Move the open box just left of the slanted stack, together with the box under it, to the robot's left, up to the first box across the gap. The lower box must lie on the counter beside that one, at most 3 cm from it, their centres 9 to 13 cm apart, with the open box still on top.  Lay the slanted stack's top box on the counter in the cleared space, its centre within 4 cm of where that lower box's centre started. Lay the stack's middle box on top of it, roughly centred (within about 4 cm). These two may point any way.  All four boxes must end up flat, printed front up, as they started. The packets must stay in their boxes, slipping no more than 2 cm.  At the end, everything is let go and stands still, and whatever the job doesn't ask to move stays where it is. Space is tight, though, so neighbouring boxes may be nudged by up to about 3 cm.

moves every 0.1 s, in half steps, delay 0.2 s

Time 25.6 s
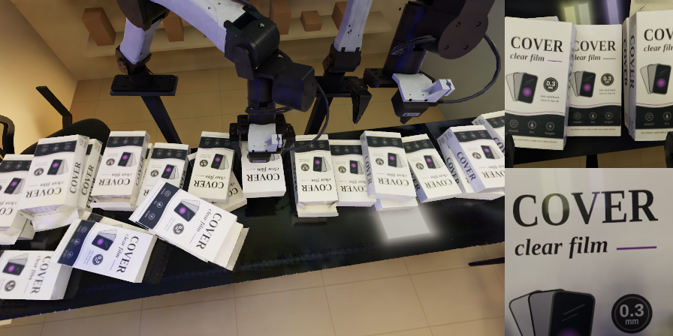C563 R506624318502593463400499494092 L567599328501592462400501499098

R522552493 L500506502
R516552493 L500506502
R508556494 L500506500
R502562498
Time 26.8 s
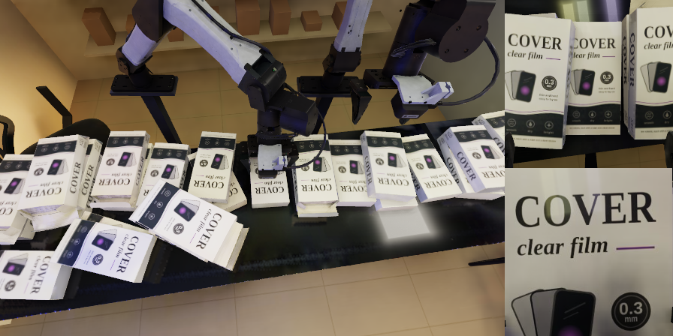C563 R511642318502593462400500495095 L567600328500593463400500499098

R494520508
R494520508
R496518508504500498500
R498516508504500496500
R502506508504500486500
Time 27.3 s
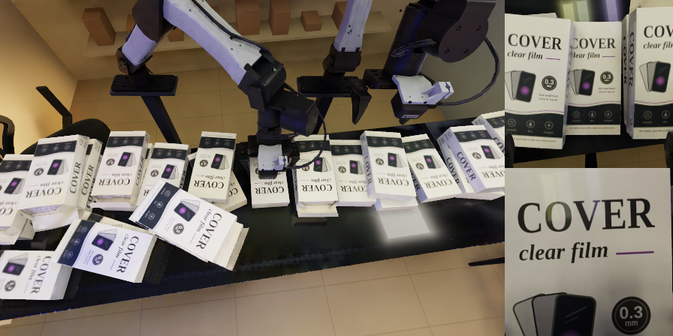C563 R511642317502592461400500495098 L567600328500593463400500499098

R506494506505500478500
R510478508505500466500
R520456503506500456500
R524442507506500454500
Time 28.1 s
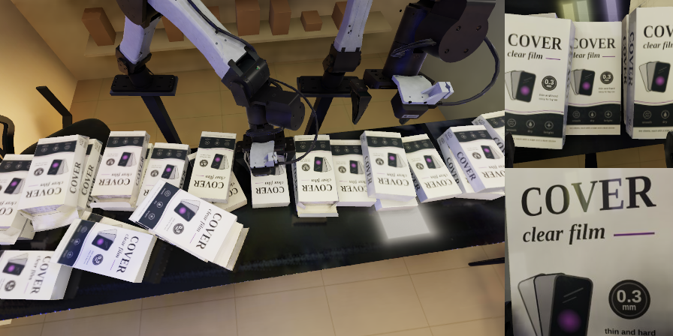C563 R511640320518591463402518495098 L567600328500593463400500499098

R475392515502502486500
R440400506502506492500
R414414499502510496500
R398436494502512498500
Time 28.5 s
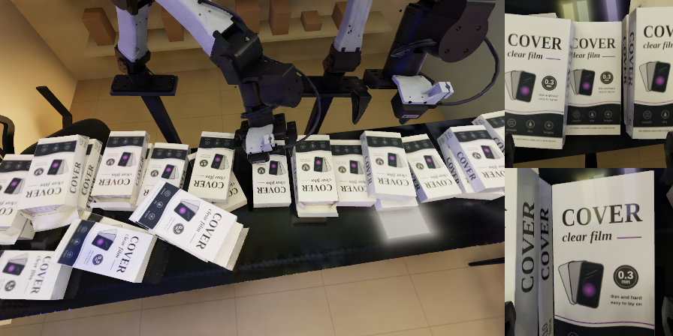C563 R511624321527588460404527495098 L567600328500593463400500499098

R392456494502512500500
R404468497502508500500
R408478501500506502500
R408480503498506500500
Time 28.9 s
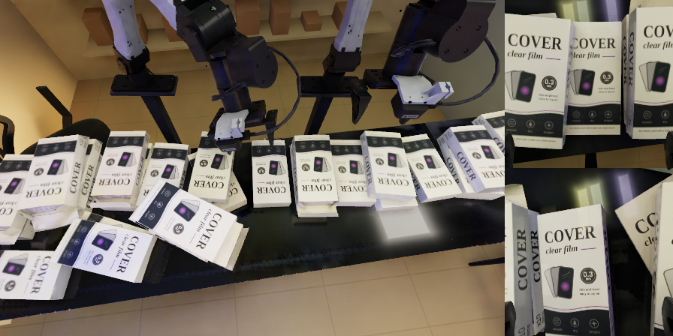C563 R498615318525587457404529502098 L567600328500593463400500499098

R412482505498506500500
R442484502
R454488498496502498500
R458500501496500498500
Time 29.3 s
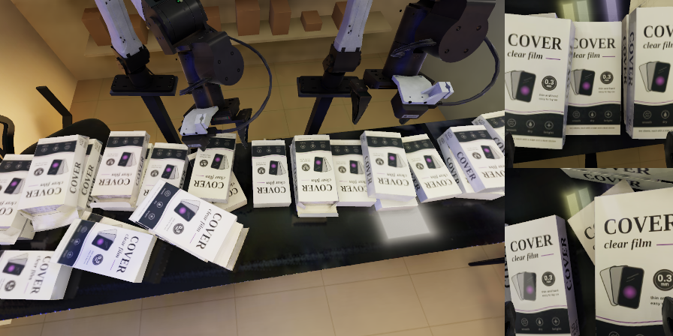C563 R484612318521587455404527508098 L567600328500593463400500499098

R454506504496502498500
R458500501
R472498497494500496500
R484502495494500496500
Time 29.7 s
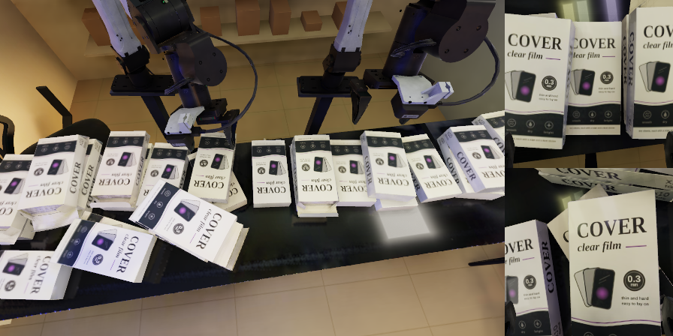C563 R477614319519587455404526510098 L567600328500593463400500499098

R488508498
R488510500
R488504498
R490502498
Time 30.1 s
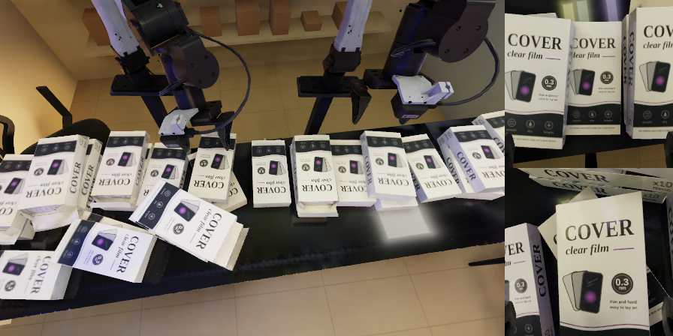C563 R475616319519586453404526510098 L567600328500593463400500499098

R494502498496498496500
R494500498
R494496498
R494494498
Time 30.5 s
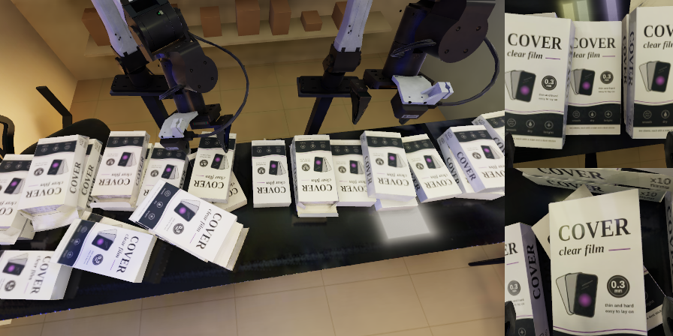C563 R474618319519586453404527511098 L567600328500593463400500499098

R494494500
R494496502
R494494502
R496494502
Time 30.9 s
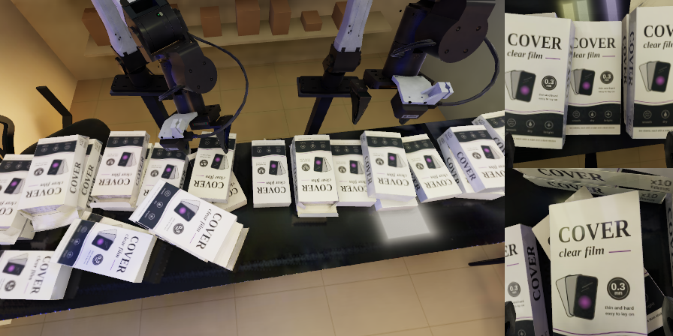C563 R474618318519586453404527510098 L567600328500593463400500499098

R498494502
R498494502
R498496502
R498496502
R498494502
R496496502
R496496502
R496496502
R498496502
R496496502
R498496502
R500496502
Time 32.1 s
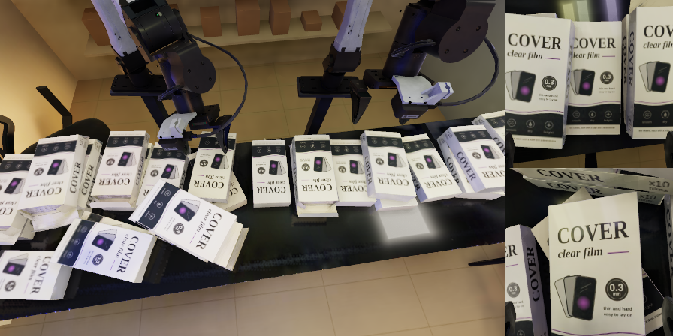C563 R474617318519586452404527510098 L567600328500593463400500499098

R500496502
R500496502
R500496502
R500496502
R500496502
R500498504
R502500504
hold
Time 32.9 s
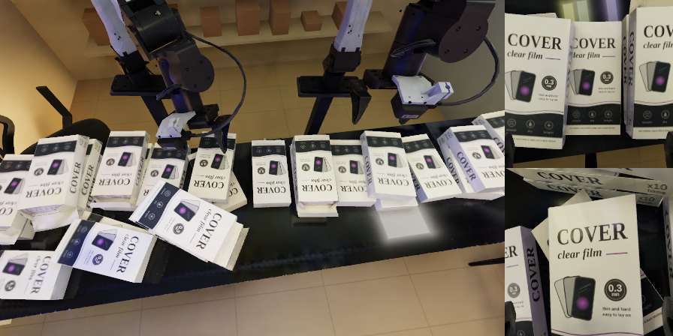C563 R473617318520585452404527510098 L567600328500593463400500499098

hold
hold
R504510502
R502518500
R502534500
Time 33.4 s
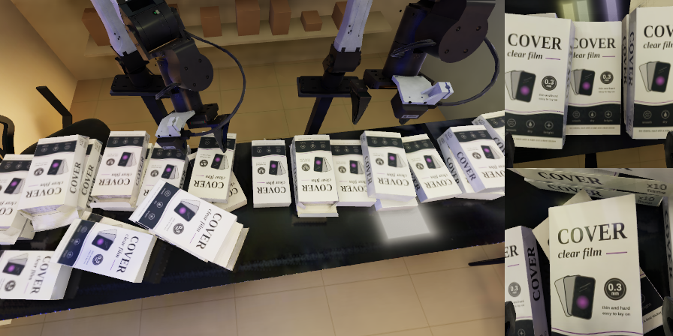C563 R473617318520585452404528510098 L567600328500593463400500499098

R502546498
R504556496
R506562492500498498500
R512560490
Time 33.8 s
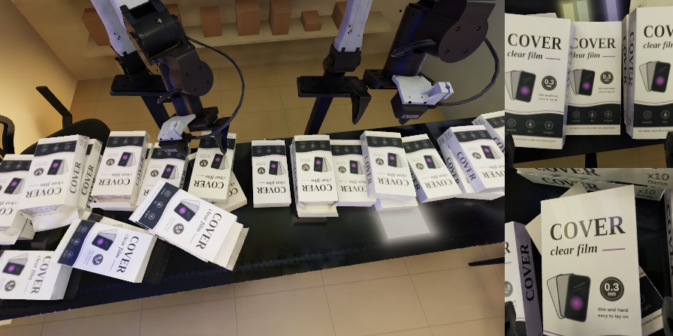C563 R473621319521585452405528509098 L567600328500593463400500499098

R516554491502498502500
R526540491
R530530491502498506500
R528528493501500516500
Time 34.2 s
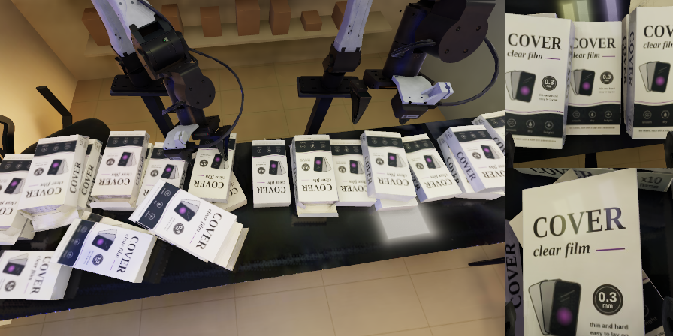C563 R473628318521585452405529509098 L567600328500593463400500499098

R528524493501500526500
R520526493503502538500
R510530496504504544500
R502530500505504542500
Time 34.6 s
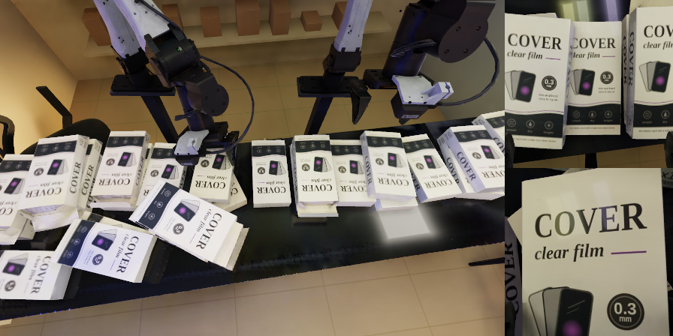C563 R477631317516587453403522507098 L567600328500593463400500499098

R496528506505504536500
R492522508503504526495
R492518508503504518495
R492516506504504512492
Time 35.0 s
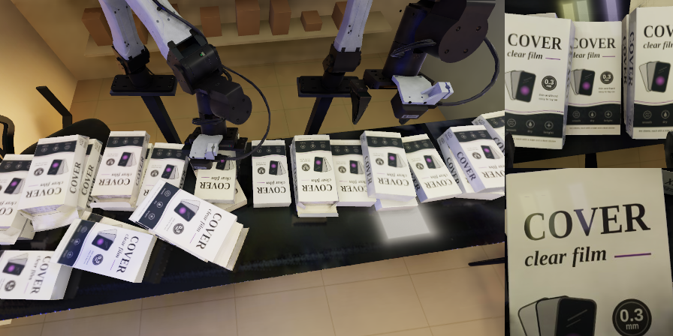C563 R479634316501588453400505507096 L567600328500593463400500499098

R496514504504504510492
R496516504504504510495
R496516504504504510495
R498510506504504510506
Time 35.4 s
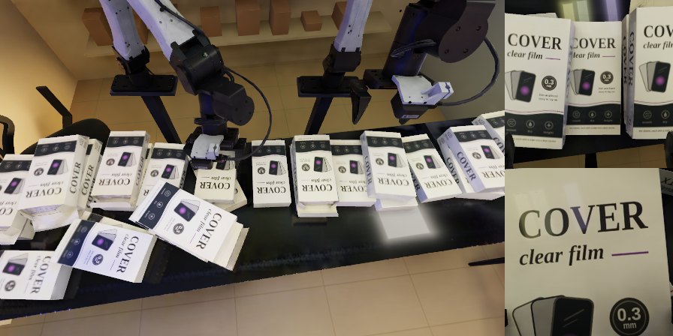C563 R479634316500589453400504507093 L567600328500593463400500499098

R500504506502504510500
R504490508502504510500
R508476510502502510500
R510474506502502508500
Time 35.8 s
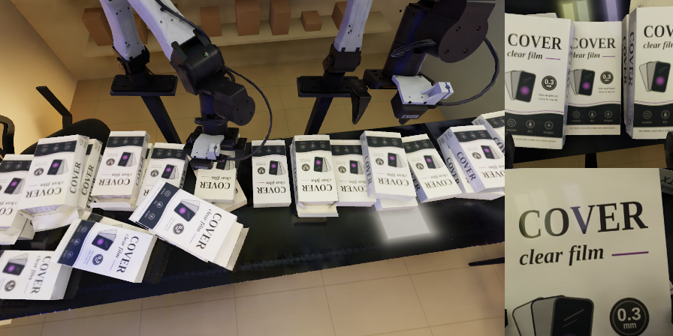C563 R479633317499589454400503508093 L567600328500593463400500499098

R510474500498504506500
R504484498498504506500
R502490498498504506500
R502492496498504504500
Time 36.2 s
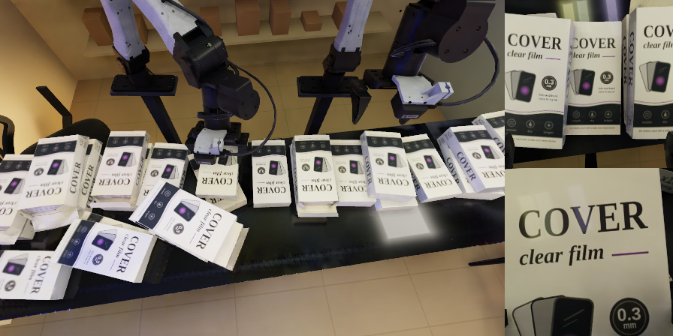C563 R480630318498590456400501507093 L567600328500593463400500499098

R504492494496504504500
R506492492496504502500
R506492492494504502500
R506490492494504502500
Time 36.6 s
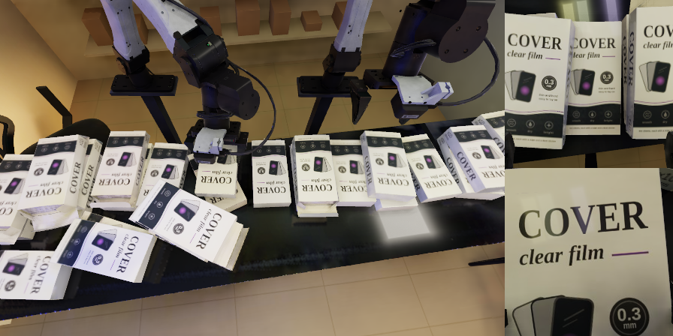C563 R480630319497590457400500507093 L567600328500593463400500499098

R506490492494504502500
R506492492496504502500
R506492492496504502500
R506492492494504502500
R506492492494504502500
R506492492496504502500
R506492492494504502500
R506490492494504502500
R506492492496504502500
R506492492496504502500
R506490492494504502500
R506490492494504502500
R506492492496504502500
R506492492496504502500
R506492492494504502500
R506490492494504502500
R506492492496504502500
R506492492496504502500
R514490492494504502500
R520490493494504502500
R540488491494502502500
R556492490496500504500
R574494491496498504500
R582494493496498506500
R582494495496498506500
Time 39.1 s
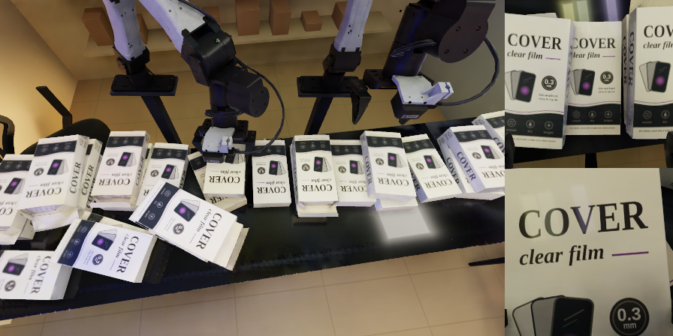C563 R486629318499590456400502505093 L567600328500593463400500499098

R582494495496498508500
R568502496496500508500
R556510496498502510500
R538522499498504510500
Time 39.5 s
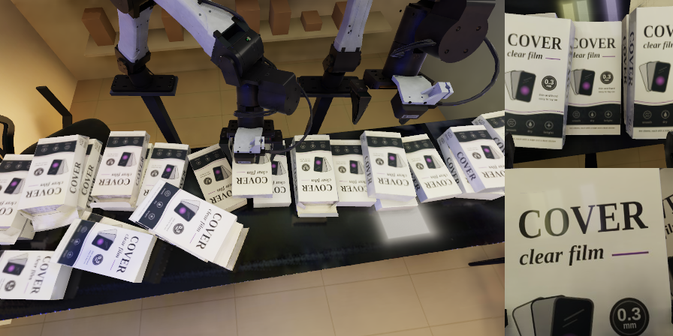C563 R502628317503590456400503500093 L567600328500593463400500499098

R526530499496504510500
R514534498496506510500
R510532496496506508500
R510522492494506506500
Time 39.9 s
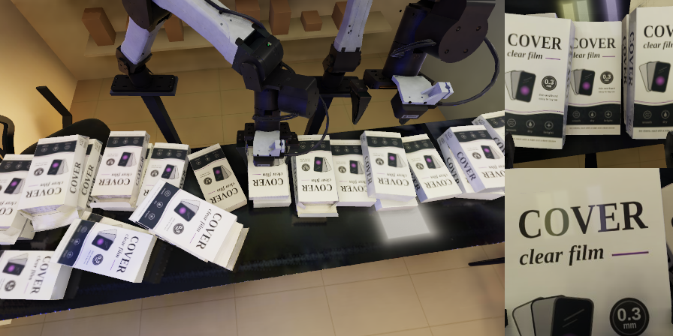C563 R509631318502590457400502499093 L567600328500593463400500499098

R506520494494504506500
R506520494494504506514
R504518494494504506506
R504518496496504506500
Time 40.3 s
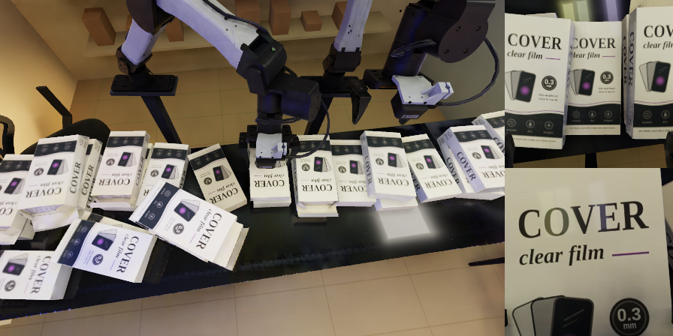C563 R510633318501590456400501499093 L567600328500593463400500499098

R502518498496504506500
R502518498498504506500
R500520500498504506500
R500514502498504506500
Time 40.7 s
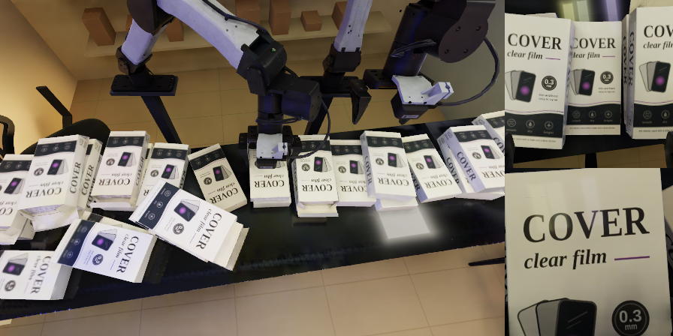C563 R511633317502589455400502500098 L567600328500593463400500499098

R500506506498504506500
R500490514498504508500
R497472522498504508500
R487450532498504506500
R473436541498502506500
R448420548498502504500
R426412553498504504500
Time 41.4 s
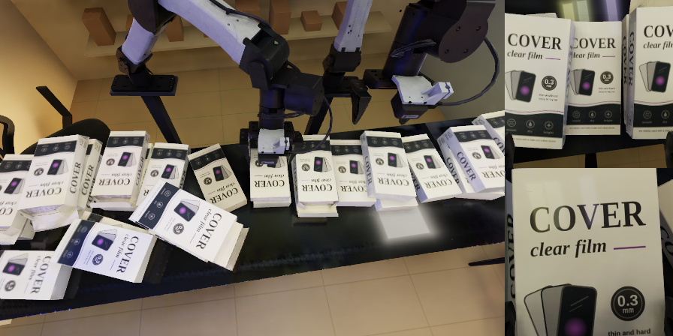C563 R511630320501590456400501499098 L567600328500593463400500499098

R414424551498504506500
R416440547498504506500
R425460541500502508500
R418460543500502510500
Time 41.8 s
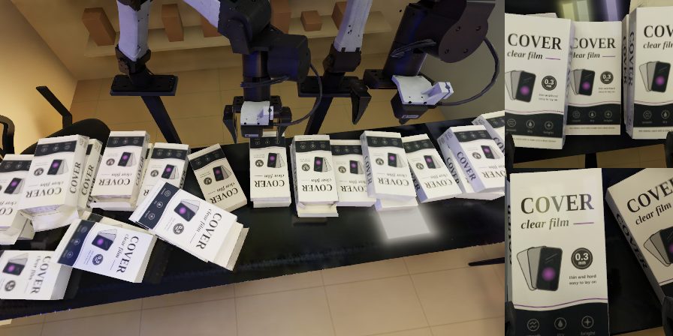C563 R502616327503589455400503499098 L567600328500593463400500499098

R408452549500502510500
R416456543500502508500
R433462534498502508500
R453478522500502508500
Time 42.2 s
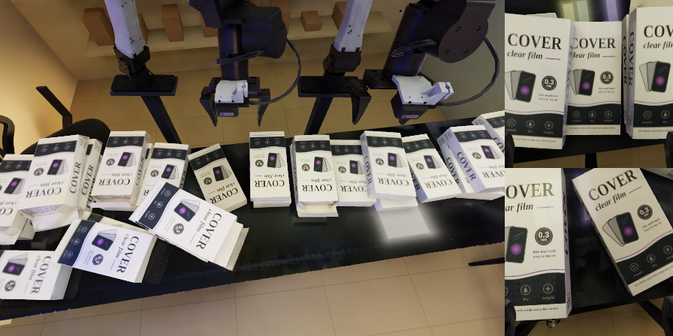C563 R489607335503589455400503499098 L567600328500593463400500499098

R461494517502502512500
R463500515502502512500
R468498513500502510500
R468494513500502510500
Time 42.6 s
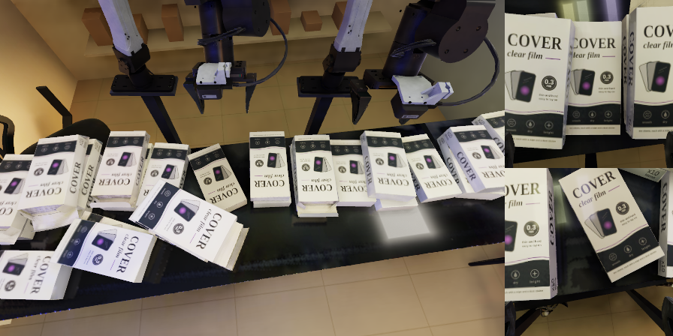C563 R485604337504589454400504499098 L567600328500593463400500499098

R470490511500502508500
R470492511500502508500
R472494511500502510500
R476498509500502510500
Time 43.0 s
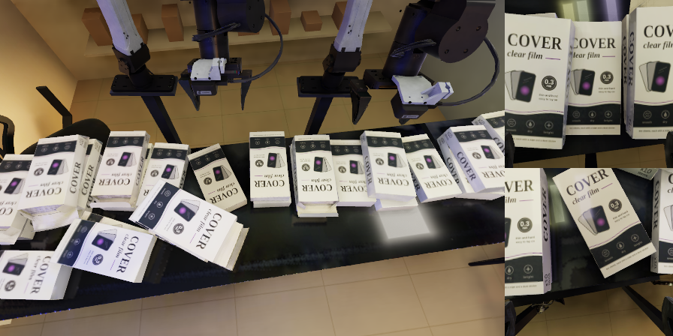C563 R482603338503589454400503499098 L567600328500593463400500499098

R480500505500502510500
R482502503500502510500
R482502503500502510500
R484502503500502508500
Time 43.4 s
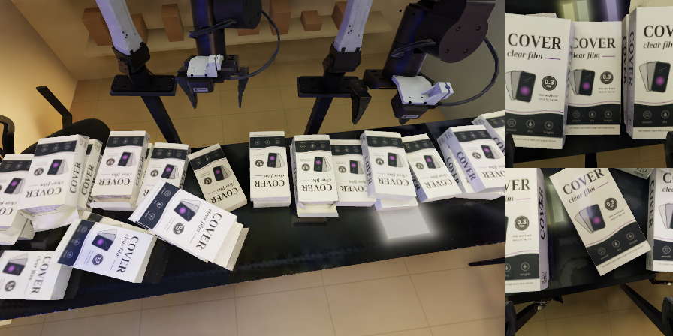C563 R481602339503589455400503499098 L567600328500593463400500499098

R484502503500502508500
R484502503500502508500
R484502503500502508500
R484502503500502508500
R486500502498502508500
R490500502498502506500
R494498500
hold
